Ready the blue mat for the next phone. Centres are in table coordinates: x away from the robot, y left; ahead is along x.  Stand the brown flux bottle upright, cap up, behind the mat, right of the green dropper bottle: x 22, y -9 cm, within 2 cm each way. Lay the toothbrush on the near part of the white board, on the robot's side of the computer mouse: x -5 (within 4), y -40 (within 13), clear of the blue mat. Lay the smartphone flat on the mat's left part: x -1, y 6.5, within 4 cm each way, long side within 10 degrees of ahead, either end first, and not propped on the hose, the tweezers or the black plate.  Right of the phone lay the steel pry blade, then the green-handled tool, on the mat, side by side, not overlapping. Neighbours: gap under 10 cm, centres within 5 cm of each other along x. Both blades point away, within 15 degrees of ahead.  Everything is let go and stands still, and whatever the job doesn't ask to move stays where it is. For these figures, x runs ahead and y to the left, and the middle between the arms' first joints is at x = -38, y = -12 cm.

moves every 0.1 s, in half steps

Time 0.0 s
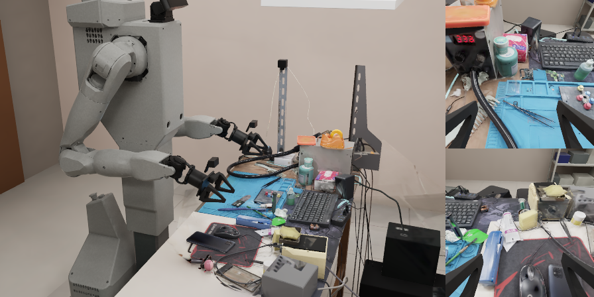C521 R506689635587535466465498406089e360678697 L548692755586539468466499406089e397677802

R502506521501488511500
R506514550504476520500
R509512559503468524500 L498504499
R510510557503470524500 L498504499
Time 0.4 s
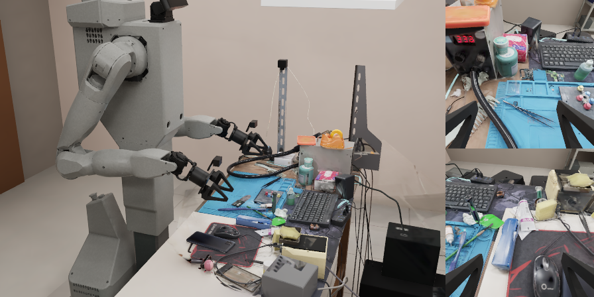C521 R507692644585548481480498402089e359678690 L548692755586539468466499406089e397677802

R509510553501470523500 L498504499
R509510555502470521500
R509512555503470524500
R507512552503470524500
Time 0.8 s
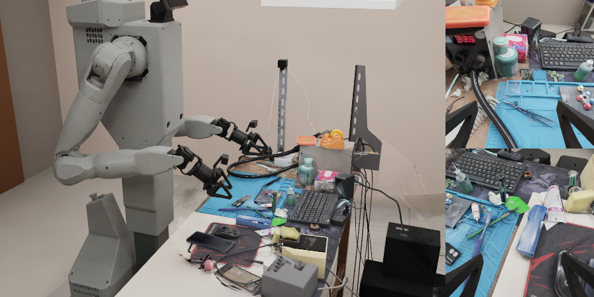C521 R508695656578563500500499400089e361679676 L548692755586539468466499406089e397677802

R509508553502468521500
R508510548501470523500
R507512546501470523500
R501520546502466530500e576396191
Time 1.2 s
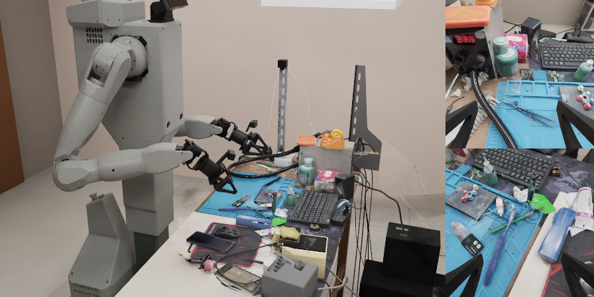C521 R511694665572568513515503401089e366677657 L548692755586539468466499406089e397677802

R497526553503458540500e610370174
R492532556503452547500e645348170
R486536554500446550500e666334182
R480544546496442555500e684322200
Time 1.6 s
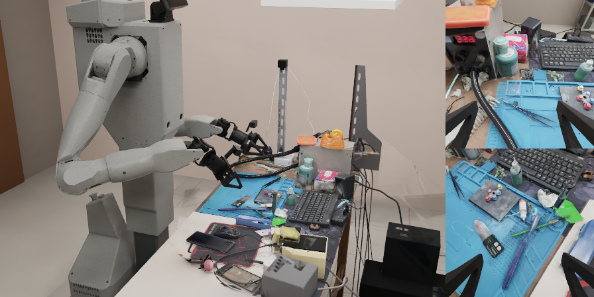C521 R515693676565571527530509405089e375672636 L548692755586539468466499406089e397677802

R477550548493438546490e678322232
R474556551491432537490e674326260
R472558546489428528487e665326282
R471560539488422519492e657330303
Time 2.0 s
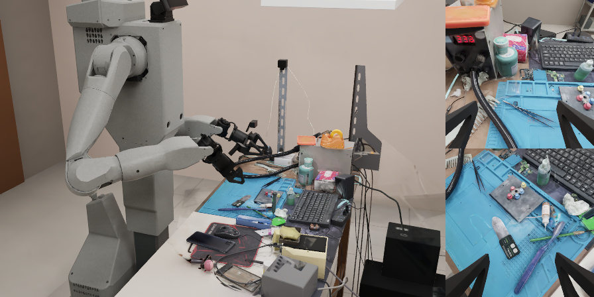C521 R516694686556574538546510412073e387665620 L548692755586539468466499406089e397677802

R471560533488418511487e650334321
R471560529488414505491e641342342
R473564521487414500489e631356364
R475564513488418498494e620370384
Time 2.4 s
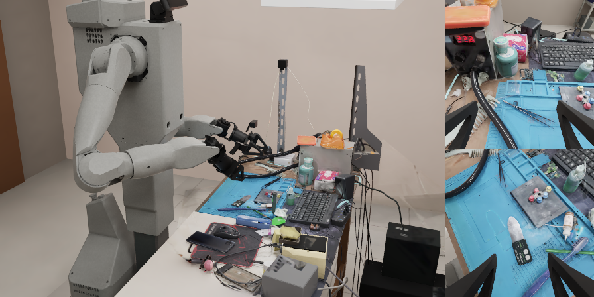C521 R516697694548574548563510423056e398657610 L548692755586539468466499406089e397677802

R478560504489428497500e605386402
R481560494488440498500e588404422
R484558489490452499500e571422438
R489552482490464499500e555440456
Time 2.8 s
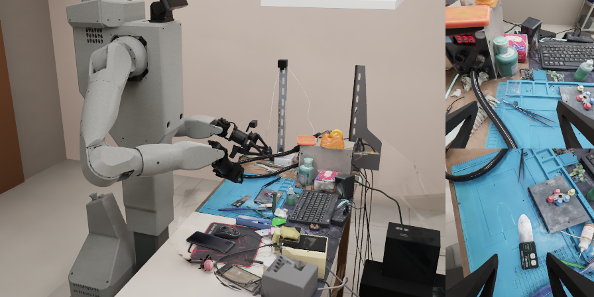C521 R514702697538574556578507437055e406649603 L548692755586539468466499406089e397677802

R495544482492476500500e540460470
R503532482494488500500e527478485
R510518488
R505508497
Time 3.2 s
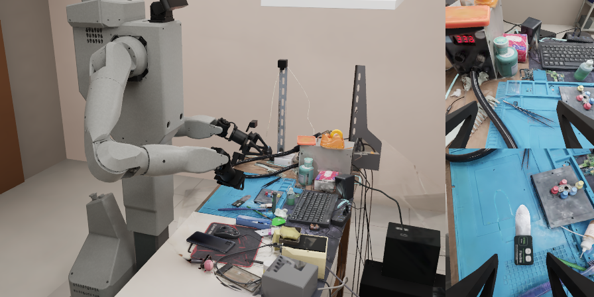C521 R515708694534576555582505443055e411645600 L548692755586539468466499406089e397677802

R496508501
R496506501
R494506500
R494506500
R494506498
R496506499
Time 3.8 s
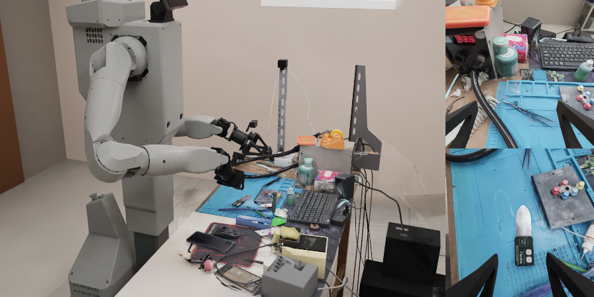C521 R515708695534576556582505443055e412645600 L548692755586539468466499406089e397677802

R498504499
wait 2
R503528505500498500500
R508550509500496500500
R506544508
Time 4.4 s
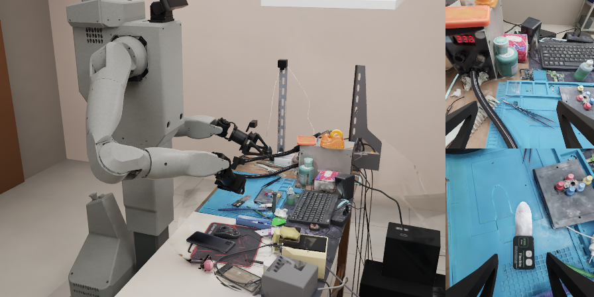C521 R515714695533576556583505445055e413647602 L548692755586539468466499406089e397677802

R507532511502498501500
R509530511500496500500
R510534507
R508528509
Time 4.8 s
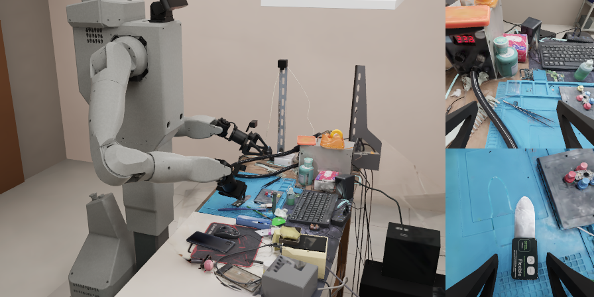C521 R516721697531577556584505446055e415650604 L548692755586539468466499406089e397677802

R506518508
R507516506
R505514506
R503514505
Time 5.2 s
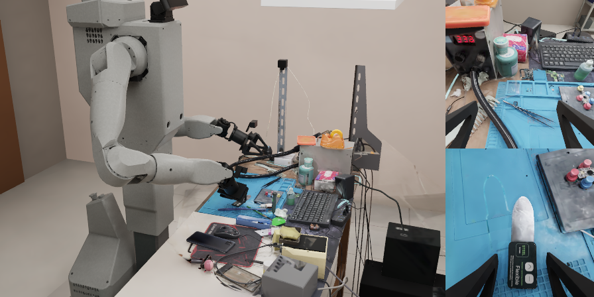C521 R517723698532576556584505446055e416651606 L548692755586539468466499406089e397677802

R502514507
R504516507
R503510505
R501504502
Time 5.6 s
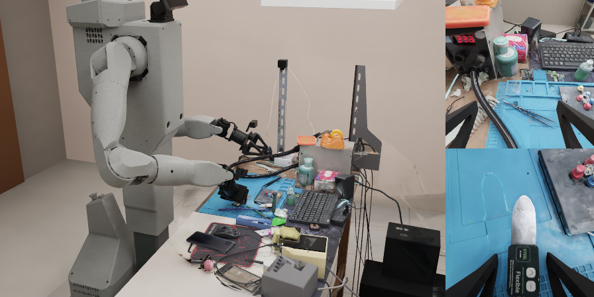C521 R518726699531576556584505446055e417652607 L548692755586539468466499406089e397677802

hold
R502502501502498501495
R502502501502500501495
R500502500500500500492
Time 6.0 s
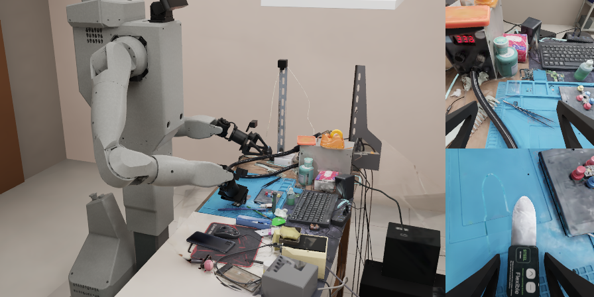C521 R518726699531576557584506447049e417652607 L548692755586539468466499406089e397677802

R500500500500500500492
R500500500500500500492
R502500499500500500492
R500500500500500500492
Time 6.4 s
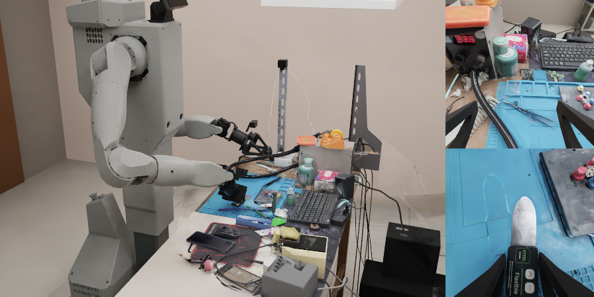C521 R517726699531576558585506447037e417652607 L548692755586539468466499406089e397677802

R500500500500500500492
R501502498500500500492
R501500498500500500495
R500480500498500499495
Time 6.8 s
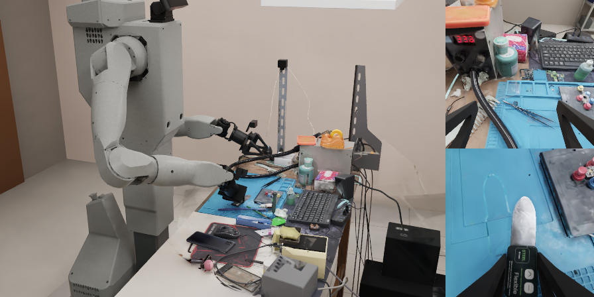C521 R517726699531576557584506447035e417652607 L548692755586539468466499406089e397677802

R499460502500500500506
R496462505504512501500
R499470504508526502500
R488492507511532505500
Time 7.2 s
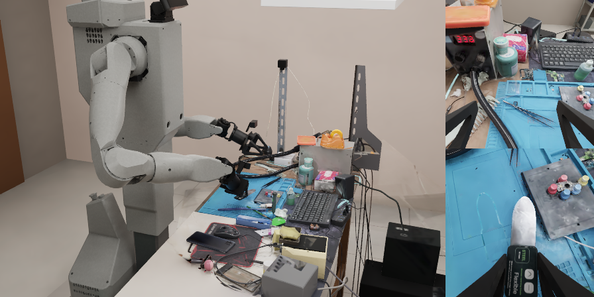C521 R521718698540574554577506436035e413653607 L548692755586539468466499406089e397677802

R472506517512532510500
R474508517512534510500
R482500518515534507500
R486498519515534505500
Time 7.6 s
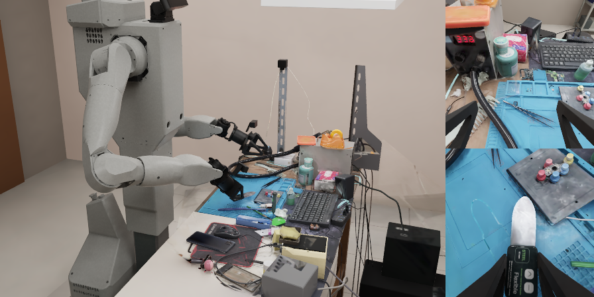C521 R518720699549573547557515419035e404659612 L548692755586539468466499406089e397677802

R485500521513534506500
R483500522514534508500
R482500526515534507500
R484498525515534505500
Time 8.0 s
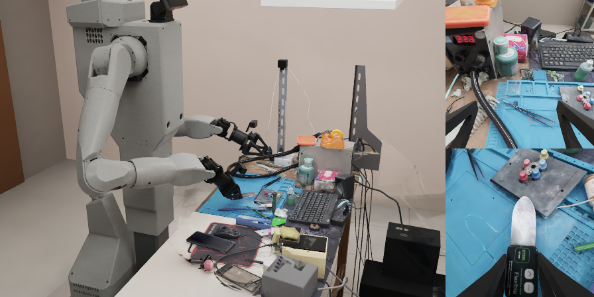C521 R517720700558572538533522408035e396665620 L548692755586539468466499406089e397677802

R484500525515534507500
R487498523515534507500
R489496524515534505500
R486496527507534504500
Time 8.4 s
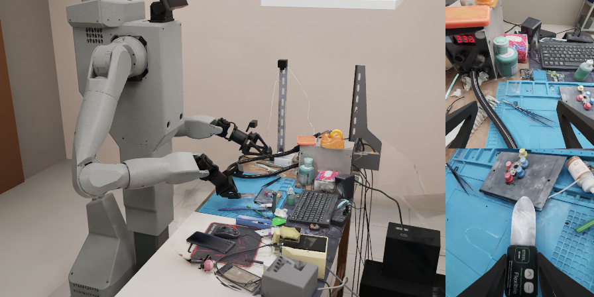C521 R515720701564572526507529404035e388672631 L548692755586539468466499406089e397677802

R482498532501536504500e462540585
R481494542498534501500e461544601
R477494548495534503500
R481500542495530503500
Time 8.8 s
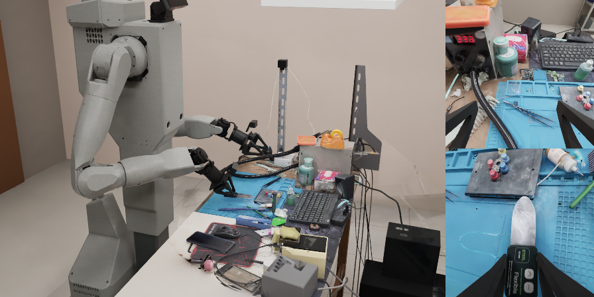C521 R511720705567574504481523404035e382679648 L548692755586539468466499406089e397677802

R487502538498526501500
R496500522500514500500e469520591
R500508508e464512577
R491518508
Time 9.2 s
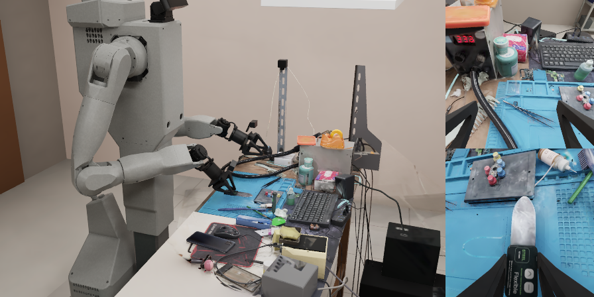C521 R511720708568574497472522407035e377682662 L548692755586539468466499406089e397677802

R487522517
R497514503e494502513
R502506499e497502511
R502508501
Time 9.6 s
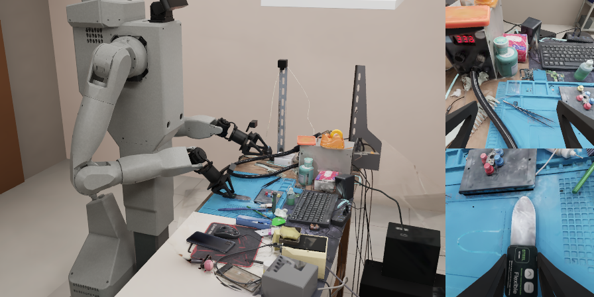C521 R510723708567574497472521406035e376682664 L548692755586539468466499406089e397677802

R500512506
R499508504
hold
R501498502500500500514
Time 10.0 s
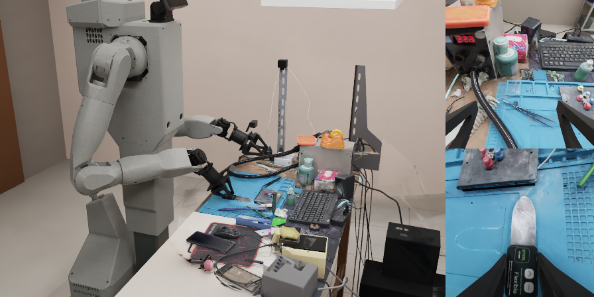C521 R510725709566575497472521406037e376682665 L548692755586539468466499406089e397677802

R501498502500500500514
R501496502501500498509
hold
hold
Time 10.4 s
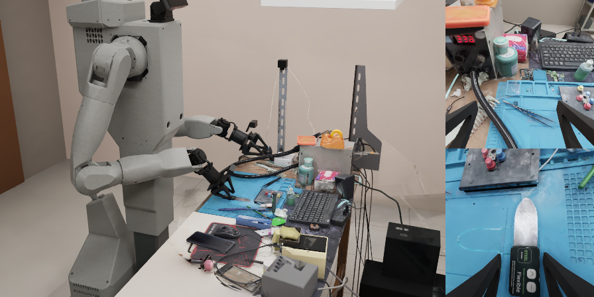C521 R510725709567574498472522406048e376682665 L548692755586539468466499406089e397677802

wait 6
R499478498
R499456496
R500450473497496503500
R500458444490494505500
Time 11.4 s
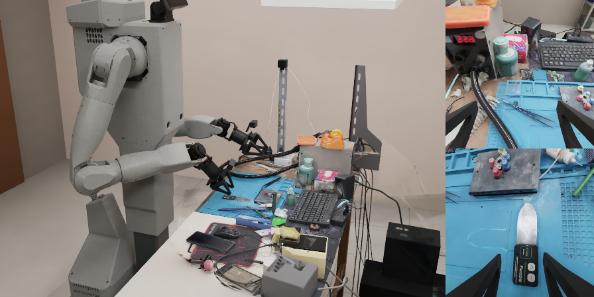C521 R509718707566576498474520406048e375682664 L548692755586539468466499406089e397677802

R498468430488496507500e484496506
R498470429488496507495e481498513
R490474443489496507495
R488476457491490508494
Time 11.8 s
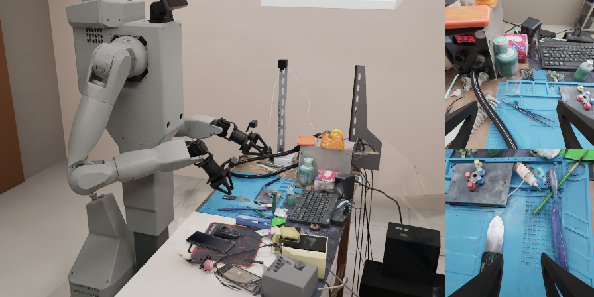C521 R509712694562578493477510403042e374681663 L548692755586539468466499406089e397677802

R496480438489492507493
R501484434488496505495e502496480
R504486453491496503500e503498489
R500488473494498505500
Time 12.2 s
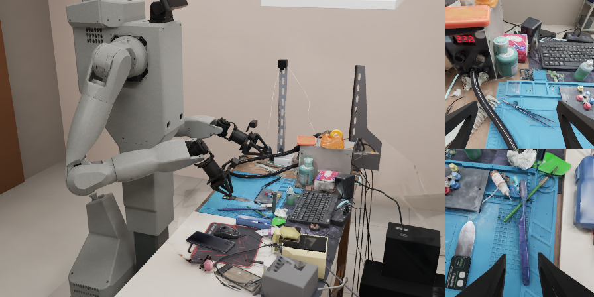C521 R508709681559580489479501402036e374680658 L548692755586539468466499406089e397677802

R497494482497496503500
R502494486
R504502487
R507508492
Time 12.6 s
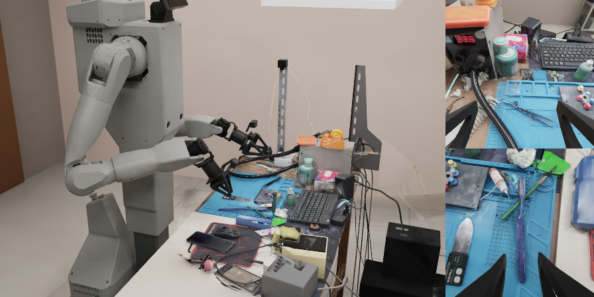C521 R508709680558580489481501402036e374680656 L548692755586539468466499406089e397677802

R508512494
R508514494
R508514494
R507512496e511498484
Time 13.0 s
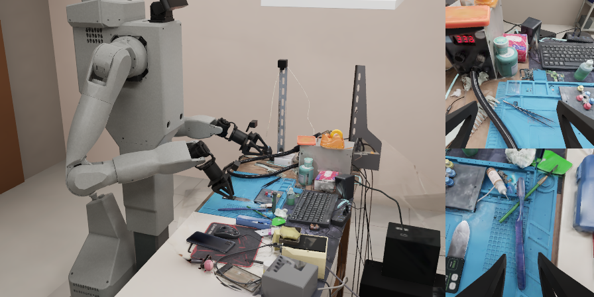C521 R510711679559580489481501402036e375680655 L548692755586539468466499406089e397677802

R506508495e508498486
R504502495
hold
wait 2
R511520497
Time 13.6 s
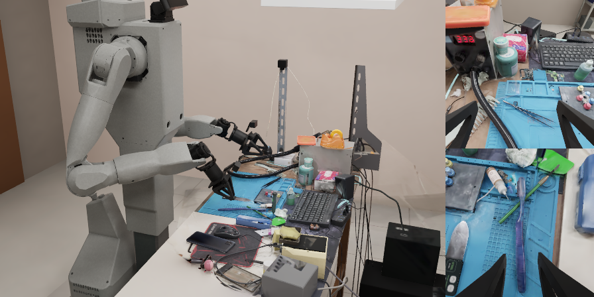C521 R510713679559580489481501402036e376680654 L548692755586539468466499406089e397677802

R520536498
R520540498
R513522498
R513516500
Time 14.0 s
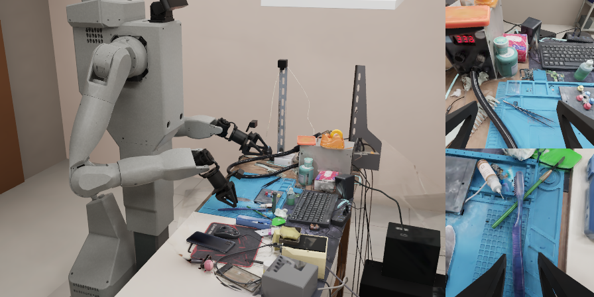C521 R513719678558581489481500402036e379680653 L548692755586539468466499406089e397677802

R512518502
R512516502
R508516500
R508512502
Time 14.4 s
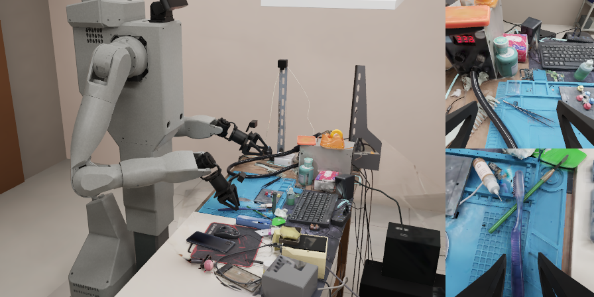C521 R515722678558580488481500402036e380680652 L548692755586539468466499406089e397677802

R505508504
R506508502
R508510502e511500491
R506510502e512498489
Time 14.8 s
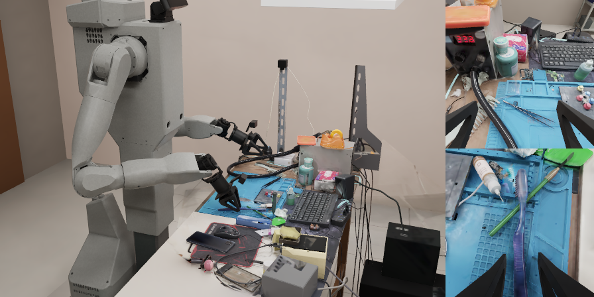C521 R516724679559580489481501402036e381680652 L548692755586539468466499406089e397677802

R504504501
hold
R501500498499500502464
R500500500499500502464
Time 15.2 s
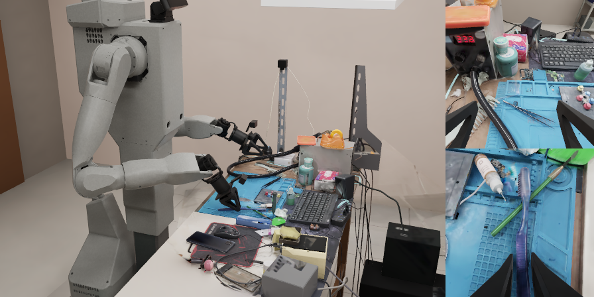C521 R517725679558580489481500402017e382680651 L548692755586539468466499406089e397677802

R502500501502500501480
R500502500500500500487
R500502500500500500487
R499502502500500500487
R496480501
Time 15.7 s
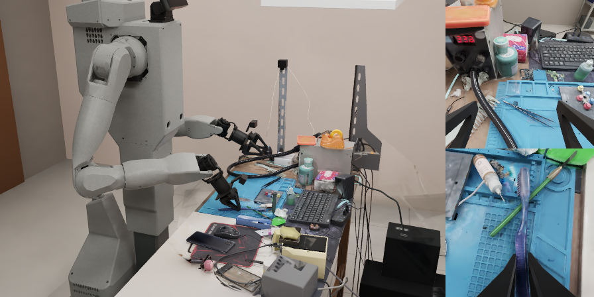C521 R516725678558581489481500402014e382680651 L548692755586539468466499406089e397677802

R494460500
R489448497500498500490
R483450495502494499490
R464472481502480501490
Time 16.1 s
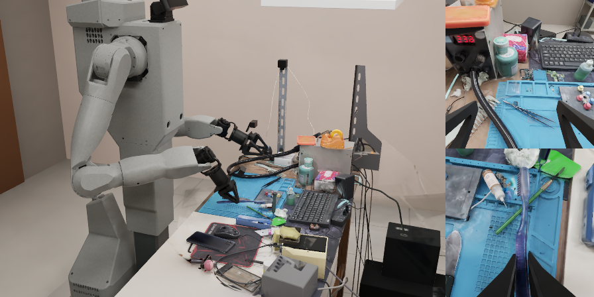C521 R515715678559580492484502401014e380679648 L548692755586539468466499406089e397677802

R449490462498466501490
R438500444495460503490e469402330
R429504437495456503490e475376313
R445502454497464503490e486392345
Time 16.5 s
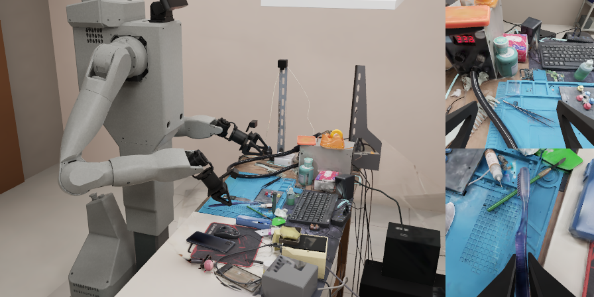C521 R507716673558581501501501400014e375669631 L548692755586539468466499406089e397677802

R438496444498458501490e487368335
R427498430495452503490e483346332
R437500439495462503490e488370365
R426500432495456503490e486354366
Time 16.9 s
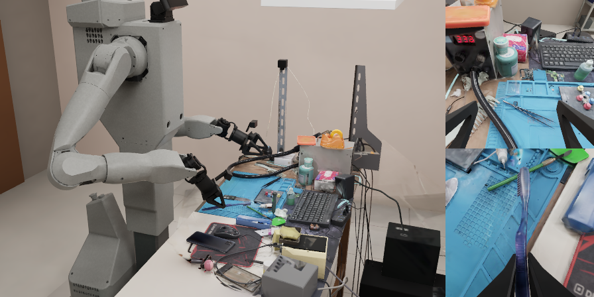C521 R500716668557581511518501402014e374655614 L548692755586539468466499406089e397677802

R420500426495450503490e484342372
R411502419495444503490e482334380
R404502415495440503490e480330392
R421502428494452505490e485364418
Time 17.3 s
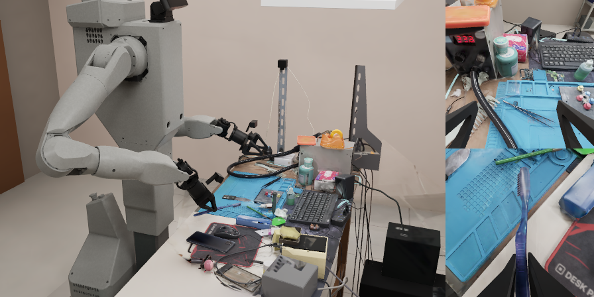C521 R491717661553581523539500408014e372638600 L548692755586539468466499406089e397677802

R418502425494450505490e486366429
R416502425494450505490e487372440
R441502440495466503490e491412462
R446504444495470503490e492426471
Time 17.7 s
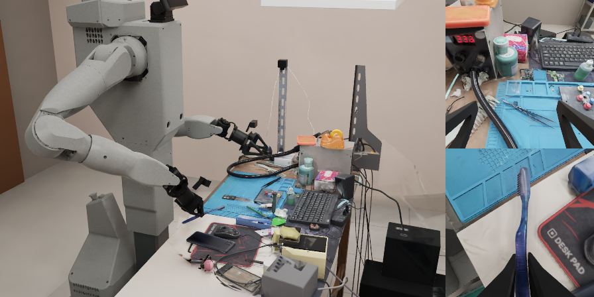C521 R480717651545583535562499421014e370620591 L548692755586539468466499406089e397677802

R452504457498472501490
R459504469499478504490
R473508473498482501490
R480510477498484499490
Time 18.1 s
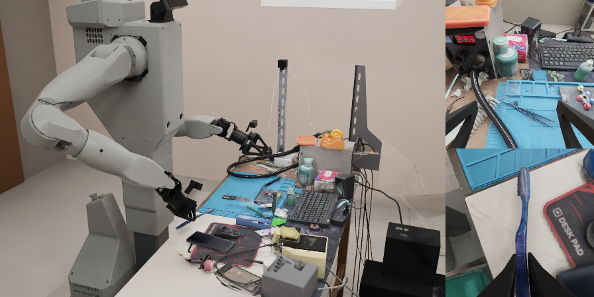C521 R473718646538583540574499432014e369612588 L548692755586539468466499406089e397677802

R480512482500488500490
R488508492500494500490
R495510496
R498514501
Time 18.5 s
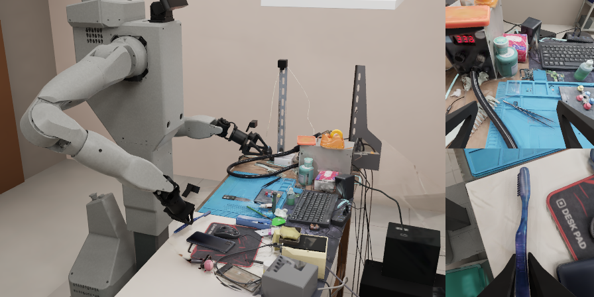C521 R471720643536584541576499435014e369612588 L548692755586539468466499406089e397677802

R497516503
R499516504
R498510506
R499510504
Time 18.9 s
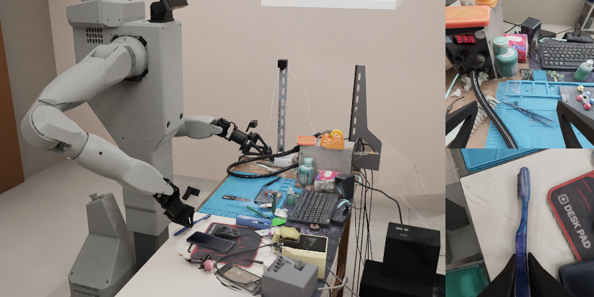C521 R471723643536584541576499435014e369613589 L548692755586539468466499406089e397677802

R499512504
R499510504
R498504506
R500500500500500500490
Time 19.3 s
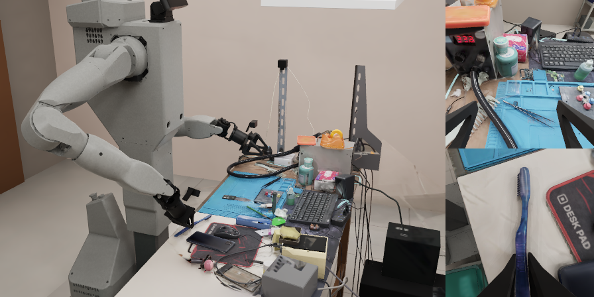C521 R472723643537583541576498435014e369614589 L548692755586539468466499406089e397677802

R500500500
hold
R497502503
hold
R499500504502500501521
R499500502502500501521
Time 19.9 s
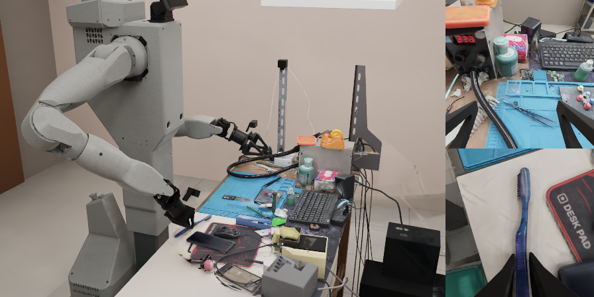C521 R472723643537583541576498435024e369614589 L548692755586539468466499406089e397677802

R499500502500500500517
hold
hold
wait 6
R501476498
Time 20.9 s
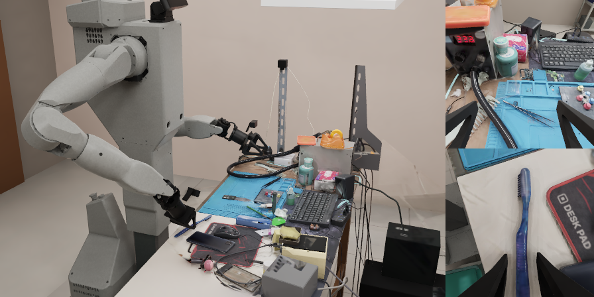C521 R472723643537583541576499435033e369613589 L548692755586539468466499406089e397677802

R501450498
R501448490500508500500
R504462480498520499500
R500482485499530502500
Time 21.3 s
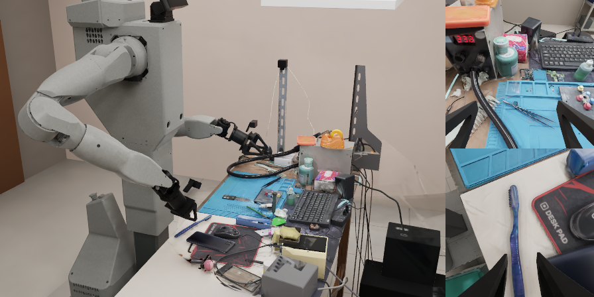C521 R473714641542583537568498427033e369606587 L548692755586539468466499406089e397677802

R493492494501536504500
R492494498503536505500
R495492496503536503500
R498492491499538502500
